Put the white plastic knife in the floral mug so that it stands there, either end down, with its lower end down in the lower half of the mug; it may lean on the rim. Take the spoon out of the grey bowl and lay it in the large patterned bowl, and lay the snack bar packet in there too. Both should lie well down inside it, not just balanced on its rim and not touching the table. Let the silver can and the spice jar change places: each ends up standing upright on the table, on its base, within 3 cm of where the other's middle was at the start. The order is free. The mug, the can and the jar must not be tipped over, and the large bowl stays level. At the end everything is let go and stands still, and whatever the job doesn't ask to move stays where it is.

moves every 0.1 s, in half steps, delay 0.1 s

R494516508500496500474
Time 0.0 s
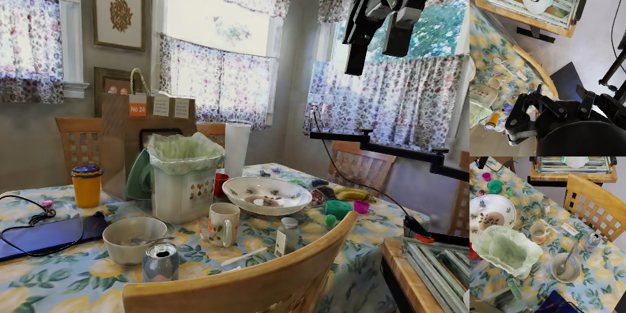C513 R538492333492599486501486401088e664427343

R486530517503494500474
R472570539503484500476
R456602562506476499487
R444632581508470499500
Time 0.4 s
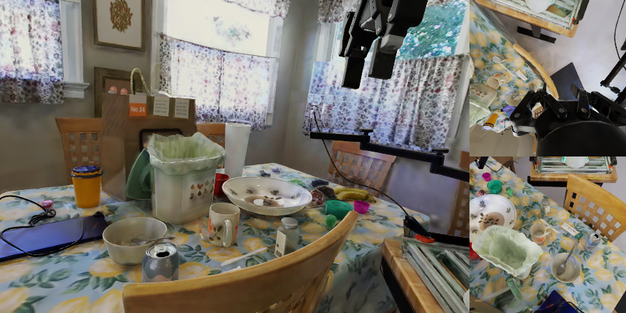C513 R536499336492599487506487401062e660425344

R438648589510468497500
R435654592510466497500
R434654593510466497500
R433654595510466497500
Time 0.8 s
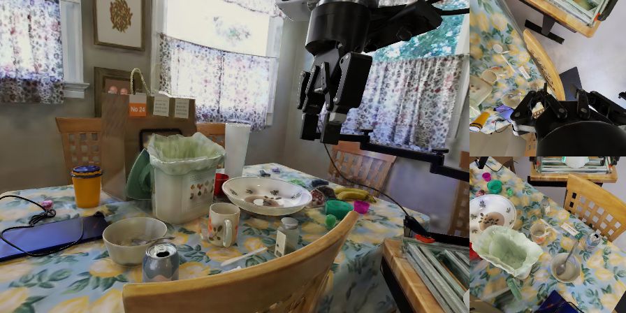C513 R527520348495599490520491403062e645419346

R432652596510464497500
R432654596511464496500
R429654597511464496500
R425652599511464496500
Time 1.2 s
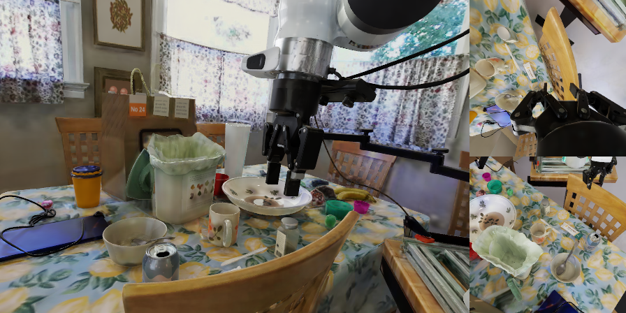C513 R520543360497600492535494407062e622416349

R420652598511464496500
R419652599510464497500
R419654596510464497500
R423640587508468499500
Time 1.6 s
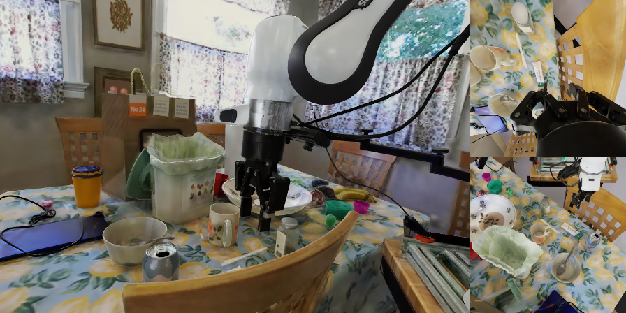C513 R512564372499600497551498414062e596420352

R429626577507472498500
R441594558504480501500
R451566543502484501500
R463536524500490503500
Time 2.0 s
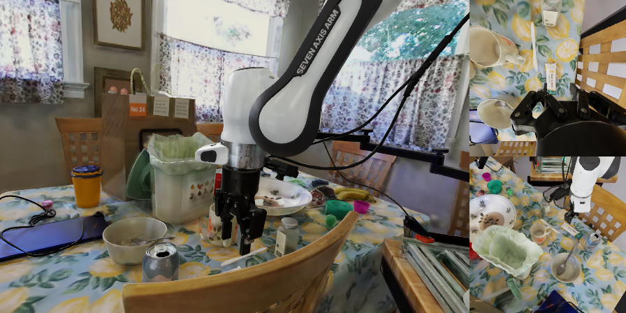C513 R505581382502600501560500420062e578429355

R472514513499494504500
R477500507
R482496504
R485496503
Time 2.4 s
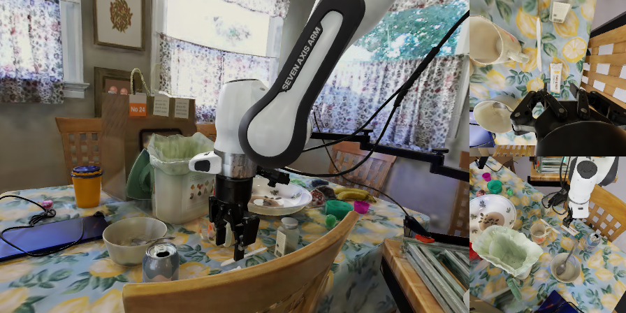C513 R503583383502600502562500421062e574431356

R486496504
R486496504
R486496504
R488496503
R488496503
R489498504
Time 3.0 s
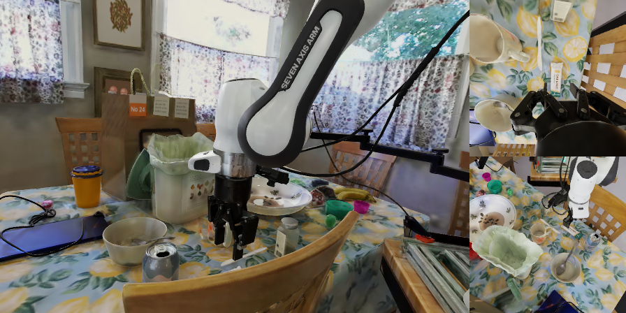C513 R503583383501600501562500421062e574431356

R492498504
R492498504
R492498501
R492498501
R492498501
R493498502
R493498502
R493498502
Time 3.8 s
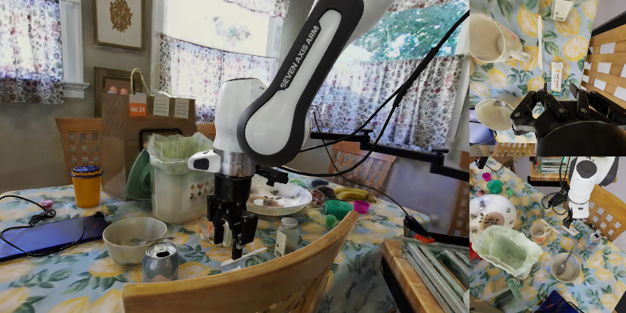C513 R503582383500600501562501422062e574431356

R493498502
R494500501
R496500502
R496500502
R496500502
R496500502
R496500502
R496500502
hold
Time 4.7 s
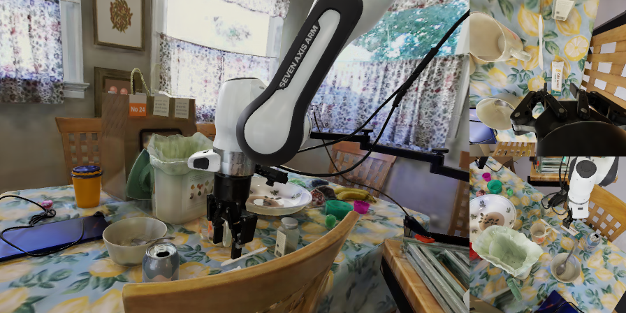C513 R502582383500600501562501422062e574431356

hold
hold
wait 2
R497520495
R492538491
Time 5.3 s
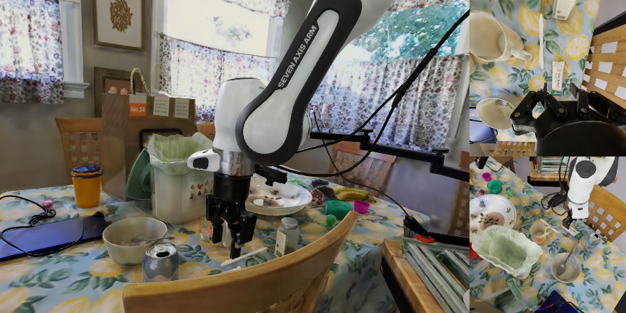C513 R502583383499600501562501422062e573433357

R489570489500502500500
R487596490501504498500
R489596494
R491586498
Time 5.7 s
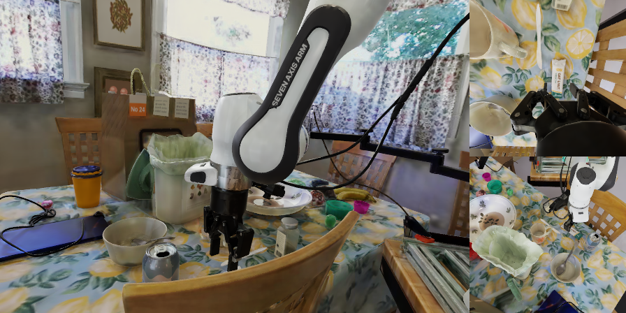C513 R501593381500600501562501422062e568437357

R492560501
R490538503
R493516502
R494504501
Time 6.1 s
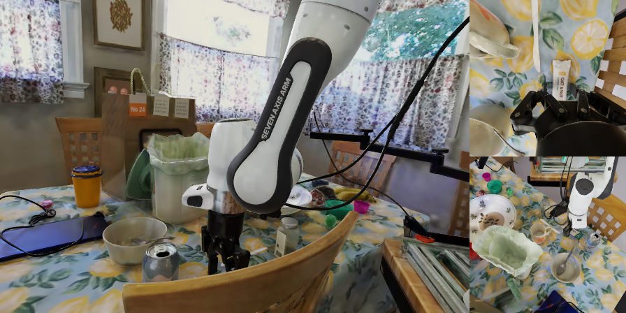C513 R500601381500600501562501421062e562443358

R496498499
R497496500
hold
hold
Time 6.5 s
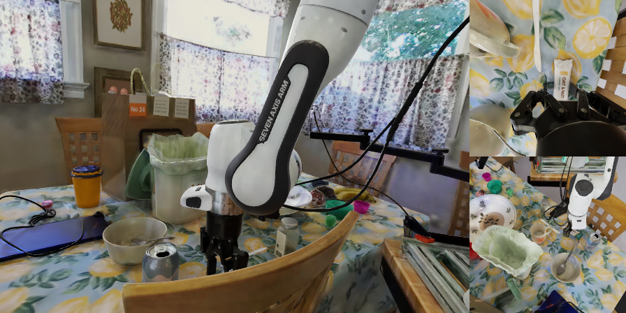C513 R500601382500600501562501421062e561444358

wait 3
R500496497500502500460
R500496497500502500460
R501496498500502500460
R501496498500502500460
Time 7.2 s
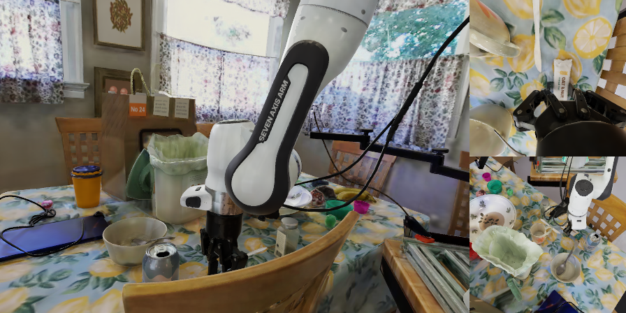C513 R500601382500600501562501421038e561444359

R501496498500502500462
R501496498498502499465
R504476501498502499466
R506458502498502499466
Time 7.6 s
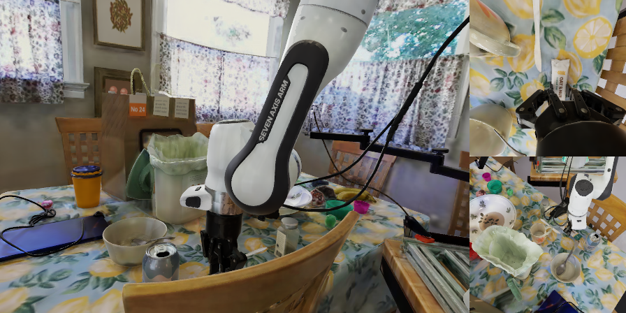C513 R500601382500600501562501421035e562443359

R511418506
R518382509
R524376509
R532384508
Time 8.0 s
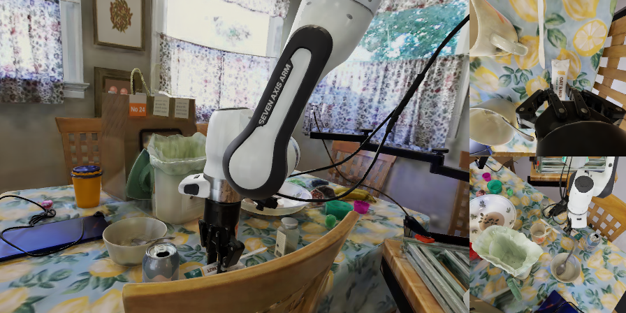C513 R497591383498600500560501420035e566439358

R536420503
R536454500
R533478500504498495490
R530490501504498495490
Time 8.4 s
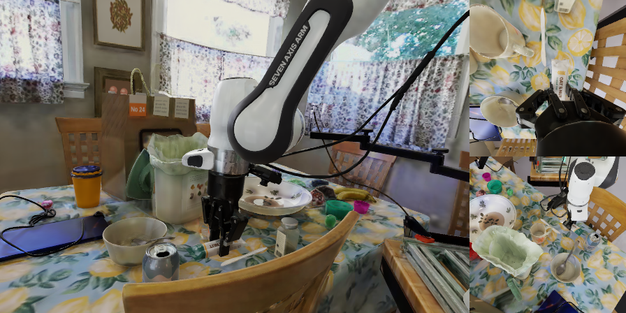C513 R499582384498600499560500420035e573432357

R523492500
R513492500
R508490499
R507490501
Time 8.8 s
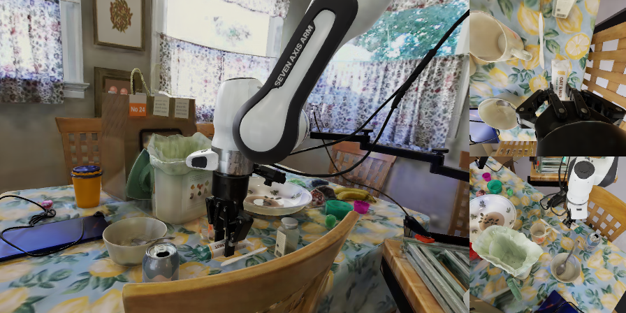C513 R501582384499600499561500420035e574432357

R507490501
R507490501
R507490501
R507490501
R507490498
R505492497
R504496498
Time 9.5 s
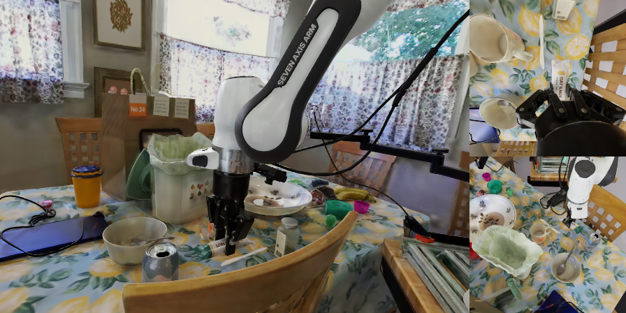C513 R501581384499600501561501421035e575431357

hold
hold
hold
hold
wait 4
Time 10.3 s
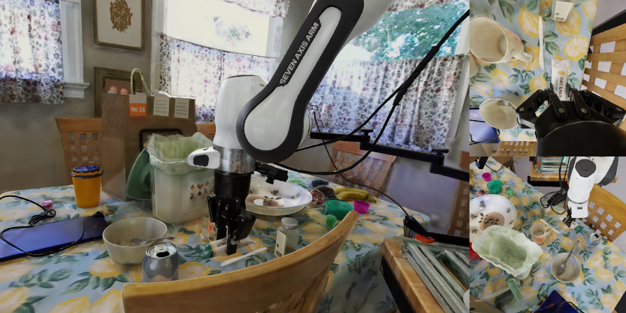C513 R502581384500600501561501421035e575431357

R502492514500508500490
R505484529500516500490
R511468567500536500490
R516454596500552500490
R520448623499566502490
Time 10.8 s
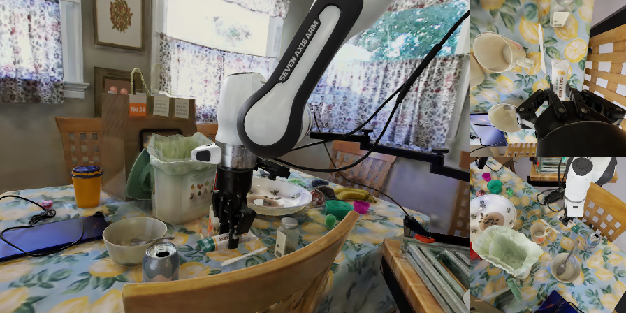C513 R504578391501600502549501413035e577430358

R522446634499574502490
R526454648496578502490
R529462658496580502490
R528478662495582503490
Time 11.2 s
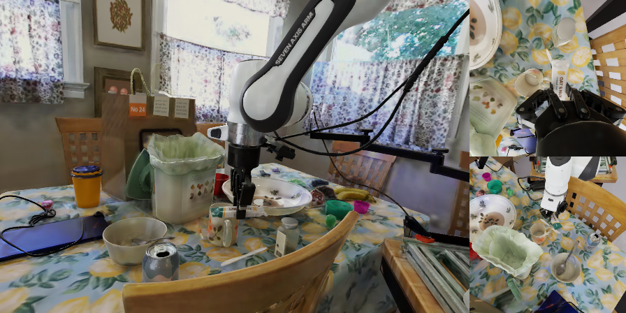C513 R510570413502600502513502401035e581428361

R526492663496582505490
R522514663498582503490
R518532664497582500490
R511550664497582500490
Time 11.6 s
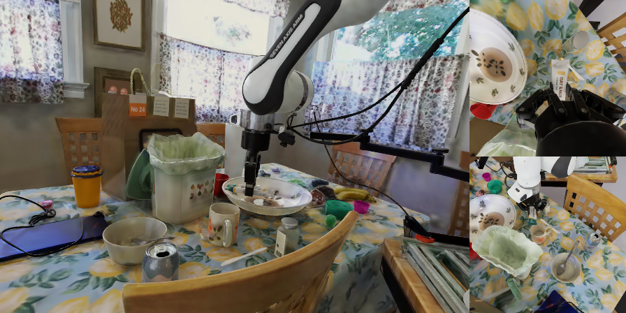C513 R517566437501600501472502404035e581430368

R506562667497582500490
R503570671499582502490
R503576673499582502490
R507574676499580502490
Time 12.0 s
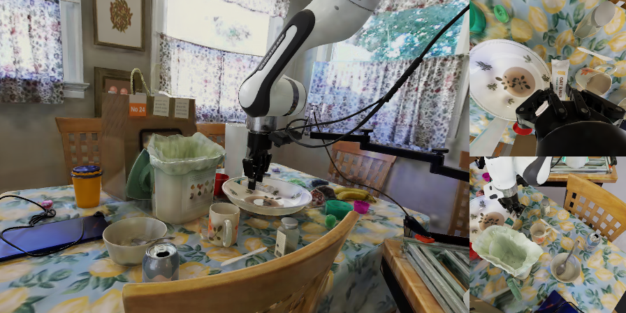C513 R522571460501600501435502424035e574439377

R509572675499580502490
R510566665498576503490
R508562654498570503490
R502568626498556503490
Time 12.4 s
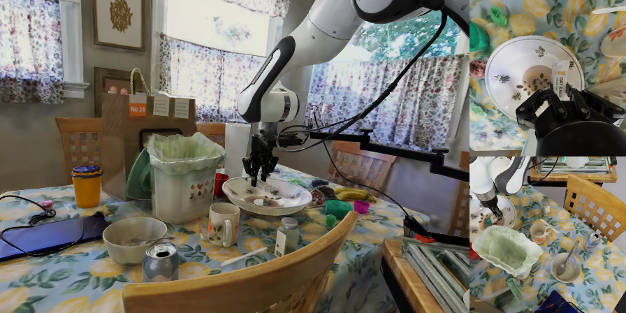C513 R528577483502600501410503456035e569452388

R496574602498546503490
R488590567498528503490
R483602540498516503490
R481596524496508505490
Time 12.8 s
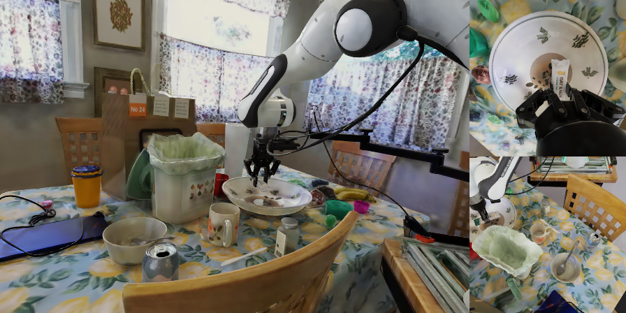C513 R530584495503600501404504472035e567462395

R482584514498504506490
R482566514498502509490
R482552514498502509490
R483542515498502509490
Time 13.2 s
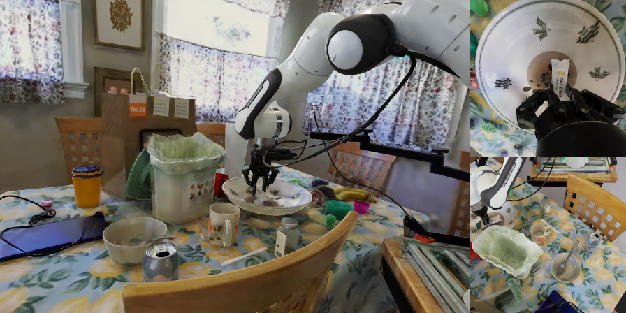C513 R529591495505600500404505473035e566468397

R484536513500502510490
R486532512498502509490
R485532509498502509490
R485532509498502509490
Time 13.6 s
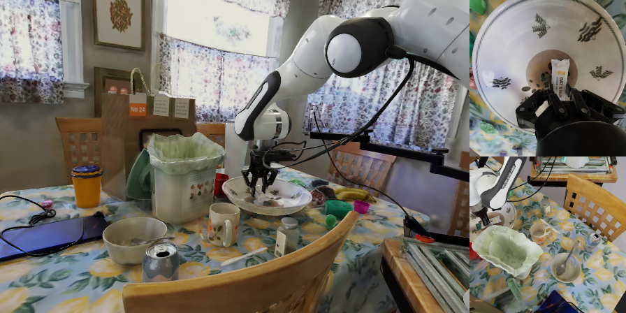C513 R529592495505600500404505473035e566469398

R487532507498502509490
R487532507498502509490
R489532507498502509490
R488532506498502509490
R488532506498502509490
R487532507498502509490
R488532509498502509490
R488532509498502509490
R488532509498502509490
R488532506498502509490
R487532507498502509490
R491528508499502507490
R491524508499500507490
R491520508499500507490
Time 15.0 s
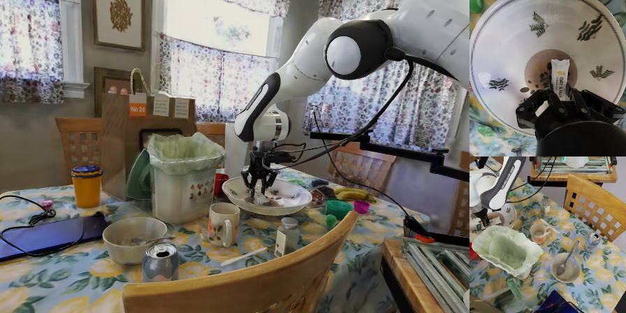C513 R529593495504600500403504474035e566470399

R489520507499500507490
R491520508501500506490
R492520507501500506490
R492520507501500506490
R492520507501500506490
R491520505
R491520505
R493518505
R495514506
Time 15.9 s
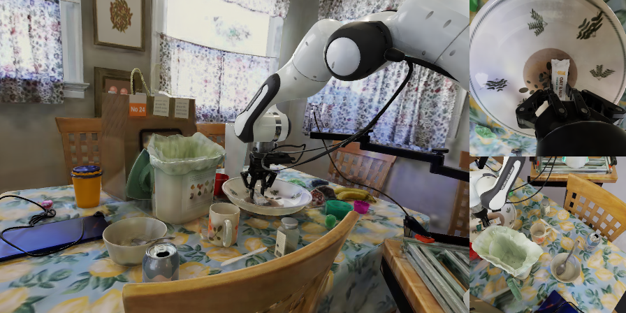C513 R528594496503600500403503475035e566471399

R495512506
R496510505
R496508505
R496508502
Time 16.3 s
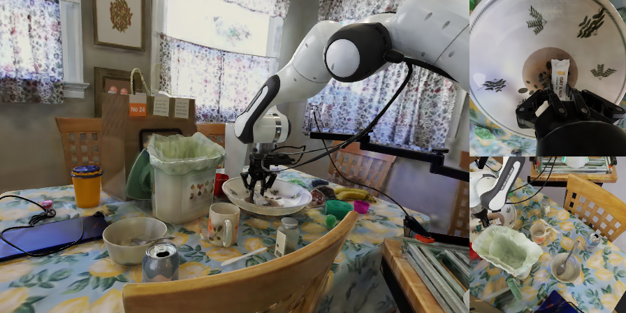C513 R528595496502600500403502475035e566471399

R496506502
R496506502
R496506502
R496506502
R496508502
R497508500
R499506502
R499506502
R499504502
R499504502
R499504502
R499504502
R499504502
R499504502
R499504502
hold
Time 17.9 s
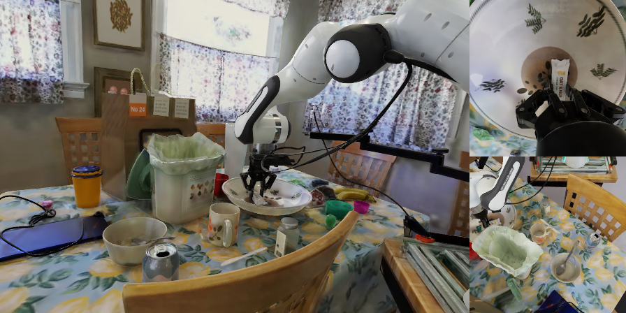C513 R527596496501600500403501475035e566472400

hold
hold
hold
hold
R500498500500500500538
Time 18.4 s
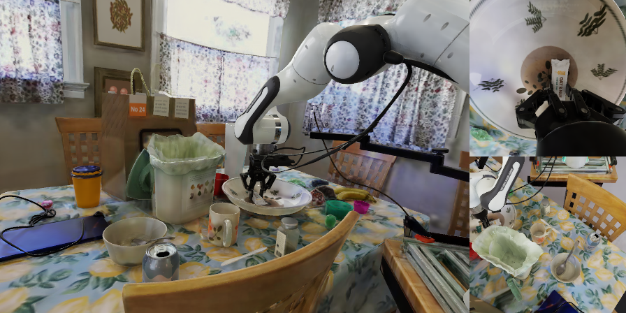C513 R527596496501600500403501474035e566472400

R500498500500500500538
R500498500500500500538
R501498498500500500528
R503482500500500500519
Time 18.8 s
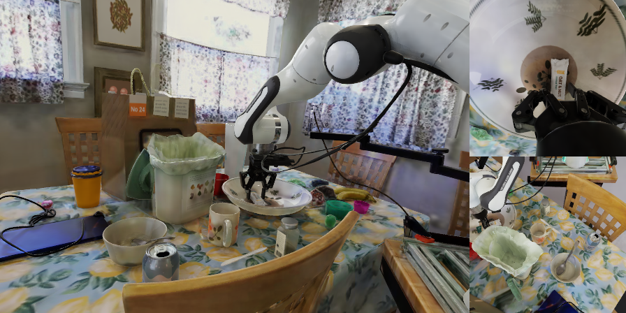C513 R527596497501600500403501474063e566472400

R504466498500500500509
R505440494
R507420488498498499500
R515424456497494498500
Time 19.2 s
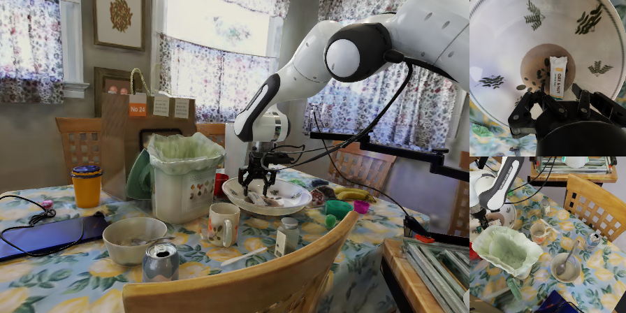C513 R526591498499600502403499474072e567469399

R526438421495492496500
R539452370495488493500
R548458332496486492500
R555454307499482492500
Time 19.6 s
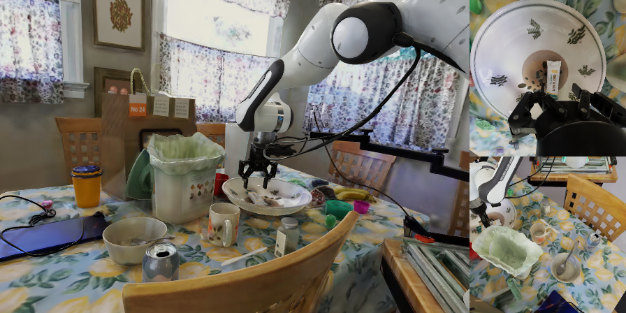C513 R526585489498600500405498470072e568460393

R561448291499482492500
R566442284499480494500
R570440282498480496500
R573440285497480498500
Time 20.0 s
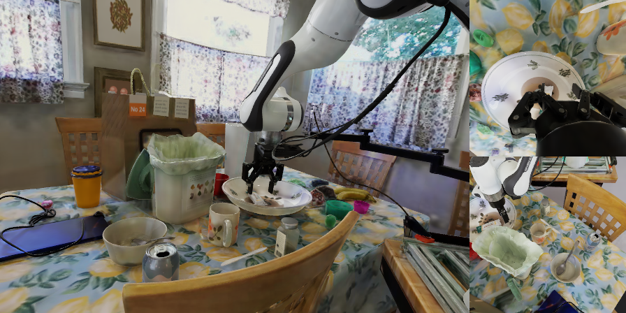C513 R529580465500600501408500462072e571444380

R572442286497480498500
R571444291498482499500
R565446294498484499500
R559454312498488499500
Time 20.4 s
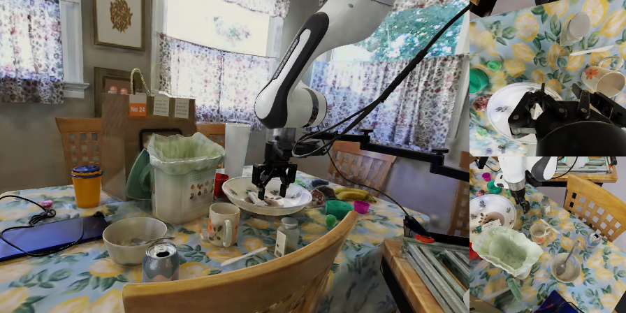C513 R535574439501600501413502451072e582430368

R553460330497490500500
R544468367498494503500
R538476400
R532484434
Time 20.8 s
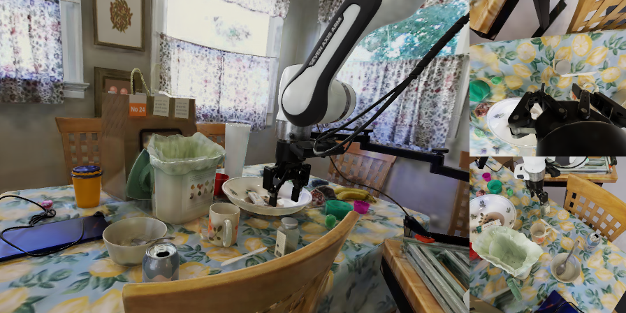C513 R539569420501600500416501446072e594422361

R525490456
R521494470
R516498477
R515500478
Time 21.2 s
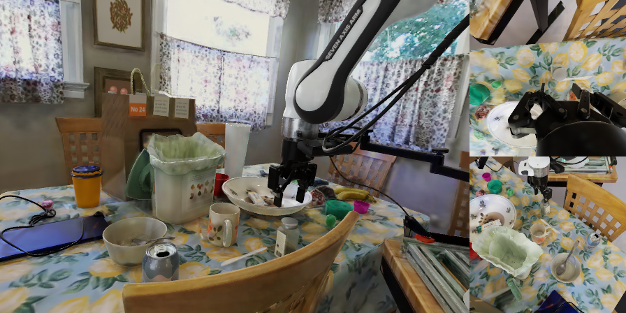C513 R540568417500600500416500446072e599420360

R515500478
R515500478
R516500480
R516500480
R516500480
R516500480
R515500478
R513500480
R507498485
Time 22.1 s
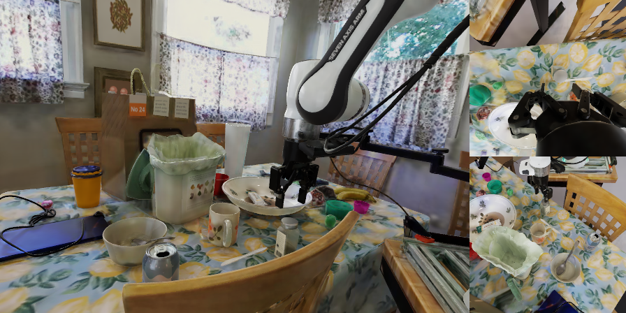C513 R541568416500600500416500447072e600420360

R505498491
R504498495
R504498495
R504500495
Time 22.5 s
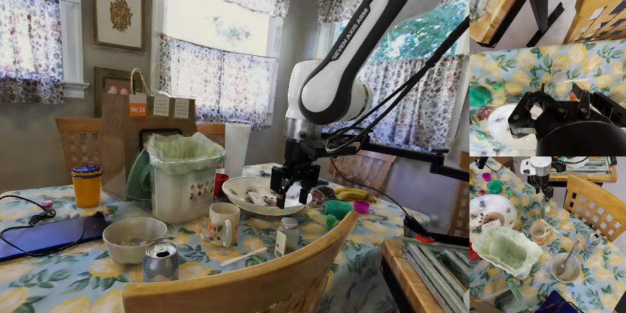C513 R542568415500600500415500447072e601419360

R504500495
R504500495
R504500495
R504500495
R504500495
R502498497
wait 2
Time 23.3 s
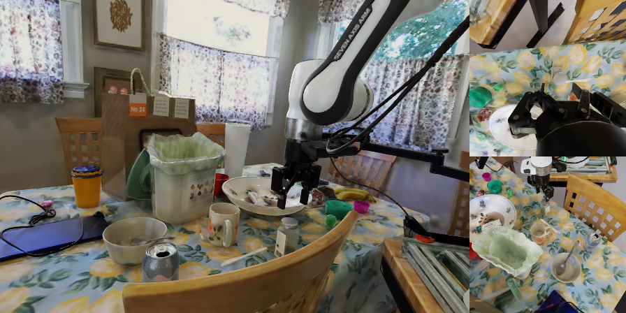C513 R542568415500600500415500447072e601419360

hold
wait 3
R499522494501498498500
R500544490501496498500
R501582486501492498500
